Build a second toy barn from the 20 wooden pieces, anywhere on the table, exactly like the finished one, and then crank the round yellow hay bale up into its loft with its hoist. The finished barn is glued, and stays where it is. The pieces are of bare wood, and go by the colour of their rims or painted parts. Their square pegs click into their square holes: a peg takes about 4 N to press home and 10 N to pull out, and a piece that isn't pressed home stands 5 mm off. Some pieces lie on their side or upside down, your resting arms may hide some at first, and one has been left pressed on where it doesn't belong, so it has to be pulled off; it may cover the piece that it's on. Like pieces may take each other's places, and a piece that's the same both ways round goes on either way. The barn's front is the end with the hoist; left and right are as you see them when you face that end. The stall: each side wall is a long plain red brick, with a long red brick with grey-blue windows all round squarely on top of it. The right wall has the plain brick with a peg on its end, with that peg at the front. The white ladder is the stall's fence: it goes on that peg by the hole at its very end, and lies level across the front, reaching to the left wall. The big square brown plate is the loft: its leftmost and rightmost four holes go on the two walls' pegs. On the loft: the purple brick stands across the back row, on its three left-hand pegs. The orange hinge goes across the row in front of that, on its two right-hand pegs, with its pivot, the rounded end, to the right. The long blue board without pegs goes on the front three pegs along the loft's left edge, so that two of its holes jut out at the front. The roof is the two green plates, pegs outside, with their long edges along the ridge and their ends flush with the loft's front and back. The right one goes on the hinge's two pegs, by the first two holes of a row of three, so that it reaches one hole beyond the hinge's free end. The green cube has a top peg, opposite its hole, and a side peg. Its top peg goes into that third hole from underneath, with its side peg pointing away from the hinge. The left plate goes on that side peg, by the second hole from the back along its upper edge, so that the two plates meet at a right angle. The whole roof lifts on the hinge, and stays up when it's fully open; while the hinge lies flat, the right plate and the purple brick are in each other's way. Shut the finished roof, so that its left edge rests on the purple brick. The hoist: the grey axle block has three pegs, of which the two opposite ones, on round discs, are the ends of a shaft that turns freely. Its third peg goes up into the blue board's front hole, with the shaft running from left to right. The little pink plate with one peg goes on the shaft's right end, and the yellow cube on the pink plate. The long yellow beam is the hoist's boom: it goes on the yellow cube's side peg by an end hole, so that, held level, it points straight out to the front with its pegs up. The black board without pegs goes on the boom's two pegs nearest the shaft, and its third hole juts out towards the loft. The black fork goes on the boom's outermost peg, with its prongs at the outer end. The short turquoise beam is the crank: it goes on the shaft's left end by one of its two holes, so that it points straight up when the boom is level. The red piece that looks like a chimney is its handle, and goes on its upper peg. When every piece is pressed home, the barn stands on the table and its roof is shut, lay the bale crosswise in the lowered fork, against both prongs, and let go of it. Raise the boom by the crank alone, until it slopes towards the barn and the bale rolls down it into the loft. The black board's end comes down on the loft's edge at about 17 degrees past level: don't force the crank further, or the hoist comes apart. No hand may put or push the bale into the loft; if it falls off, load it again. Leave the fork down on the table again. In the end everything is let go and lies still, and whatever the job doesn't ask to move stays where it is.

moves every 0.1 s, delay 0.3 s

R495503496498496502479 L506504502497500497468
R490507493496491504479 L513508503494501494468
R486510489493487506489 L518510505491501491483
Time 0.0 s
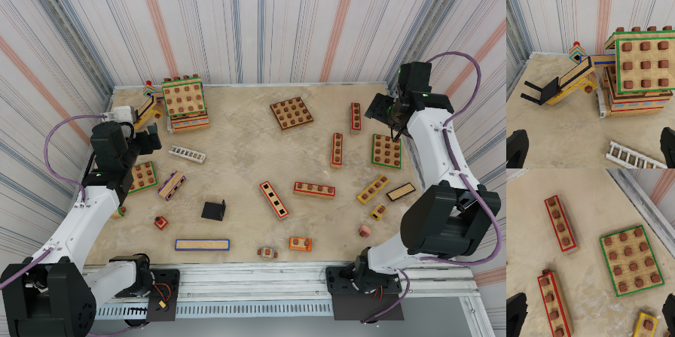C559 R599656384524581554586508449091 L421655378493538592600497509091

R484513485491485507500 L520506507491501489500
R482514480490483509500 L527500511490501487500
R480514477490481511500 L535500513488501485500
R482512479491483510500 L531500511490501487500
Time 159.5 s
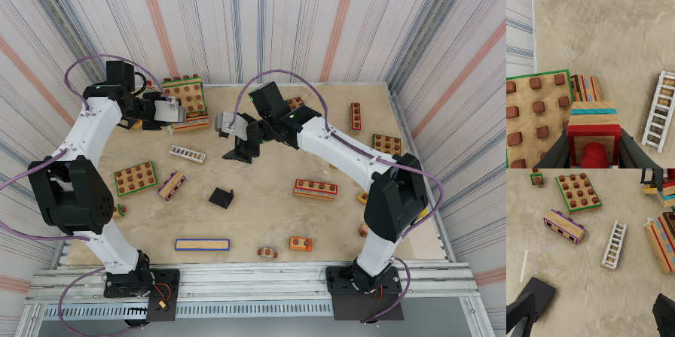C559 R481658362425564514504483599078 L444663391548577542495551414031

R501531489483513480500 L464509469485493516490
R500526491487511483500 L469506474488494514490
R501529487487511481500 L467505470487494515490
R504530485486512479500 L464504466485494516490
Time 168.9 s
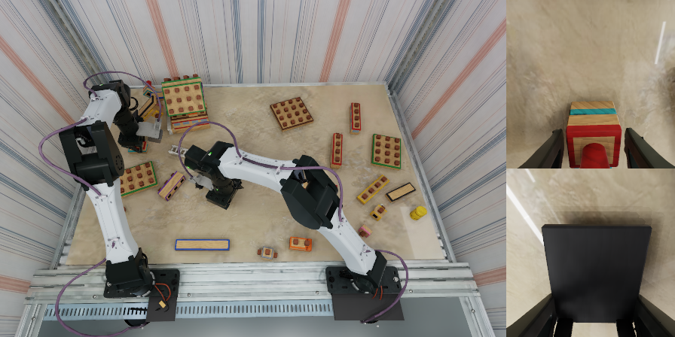C559 R480705341501600501543499590051 L403704392501600497502497400042

hold
R507487502499503499490 L502485496498500499500
R513474505499505498490 L503471491496499498500
R519471510499509498490 L506463491497496496500
R524468516499513499490 L508464490498494494500
R529469519500516500490 L509470487498492492500
R529466519501516501490 L509472488498491492500
R532462518501518502490 L510475490499488490527
R538463515500519501490 L510477490500486489527
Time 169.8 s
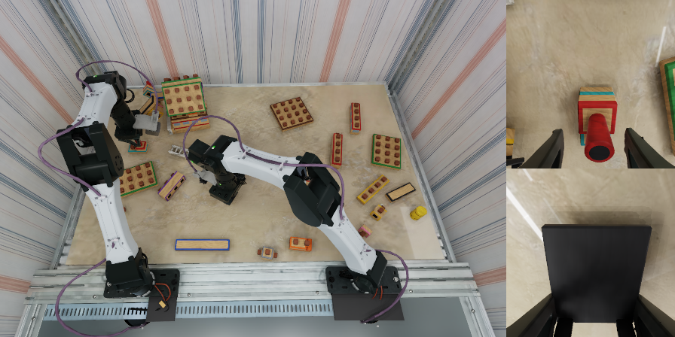C559 R485703346503600499551499586051 L405694392505600499506499400042

R541467513499519499490 L510480489500485488514
R544469512499520499490 L510482487500484487500
R544470510499520499490 L512486483498483486500
R543471507499519499490 L512490483497484486500
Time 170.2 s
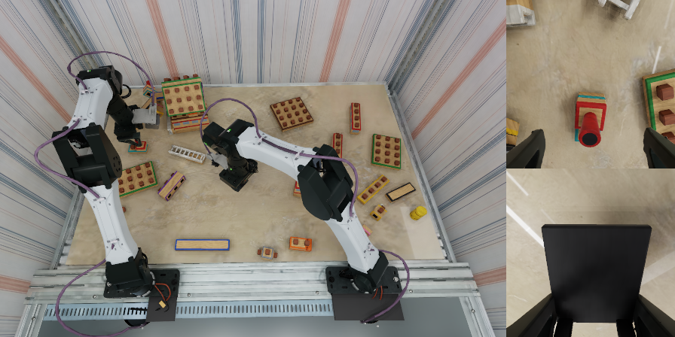C559 R494695354501600501566499575051 L408687392513599504516501401069

R543469506499519499490 L512490485497484485500
R545469505499520499490 L513489487498484485500
R543472502499519499490 L511490488498485486500
R545472501499520499490 L512488488498485486500
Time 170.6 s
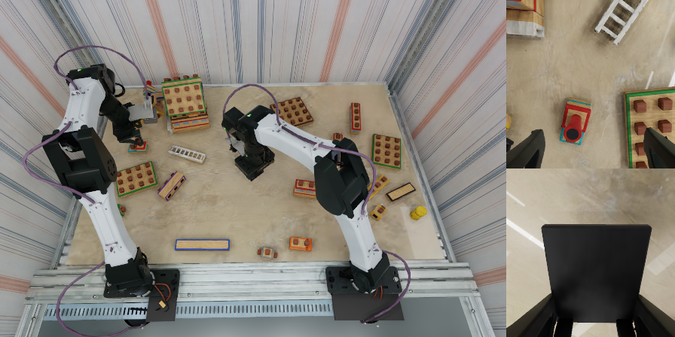C559 R505691360501600500579499562051 L412682388524597506530499405069

R546472499499520499490 L513486490498484485500
R542474498499519499490 L511488491498485486500
R544474496499520499490 L512487491498485485500
R545474495499521500490 L512487490498484484500
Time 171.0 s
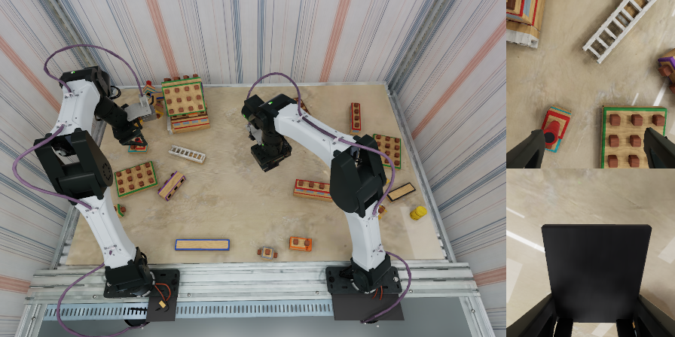C559 R517686364501600500589499546051 L416678384534594508543492410069

R541476493499518500490 L511489491498486485500
R543478493499520500490 L512486491498485484500
R544480491499521500490 L513484492498485483500
R537484489499518500490 L511487493498487485500
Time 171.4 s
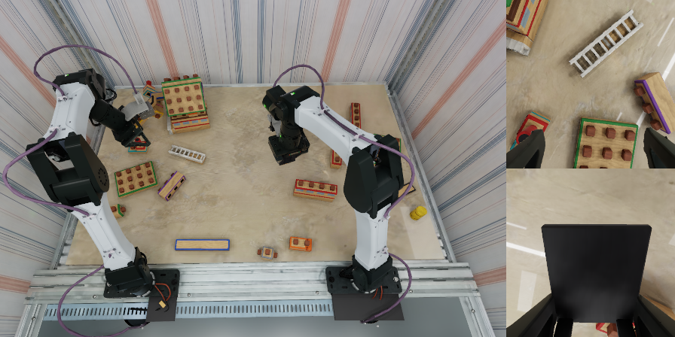C559 R530681366501600500596499527051 L420673380545589512554484417069

R539487489499520500490 L512486492498486484500
R540490488500521500490 L513484491497485482500
R533491489500518501490 L510488493498488485500
R535493491502519501490 L511485493498487484500
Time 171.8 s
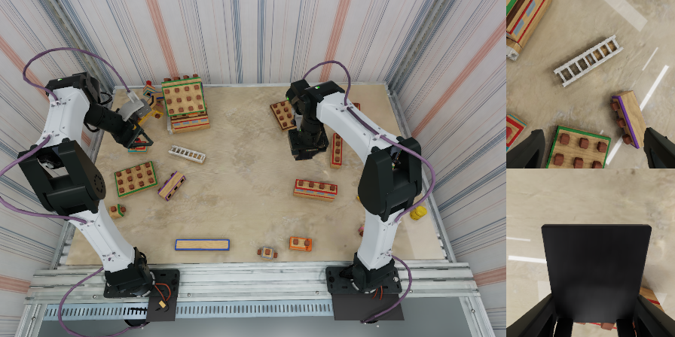C559 R542679366501600500600499509051 L424668377554583516561475425069

R535495492503521501490 L512484492497486482500
R528496492504518501490 L510487493497488484500
R531497493505520501490 L510484493497488483500
R532498492505521501490 L511483492496488481500
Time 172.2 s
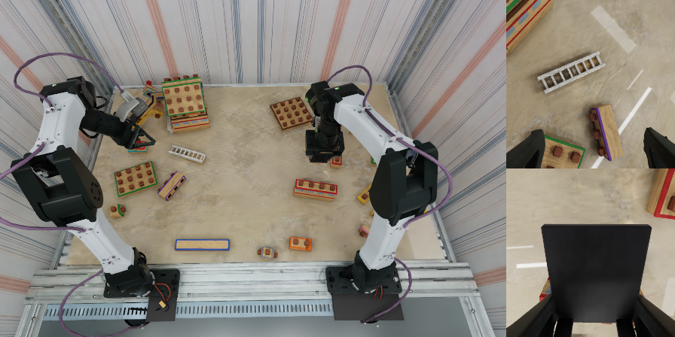C559 R552680364502600497600498493051 L427665373561577520565466433069

R527497493505517501490 L509487493496490483500
R530498491505520501490 L509487491497490484500
R531501489505521501490 L509487489497490485500
R524500489504518501490 L507490490497492487500
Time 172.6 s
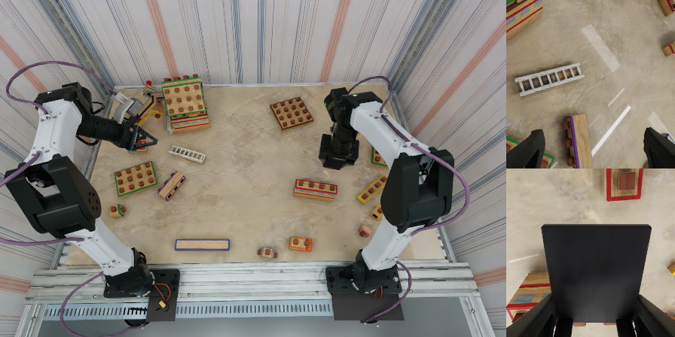C559 R564683360501600496596497471051 L431659369570567525567452443069

R527500488505520501490 L503492497499495491500
R527502486505521500490 L500497503500497494500
R521501487505517500490 L498501503500498495500
R524502486505519500490 L498502503500498496500
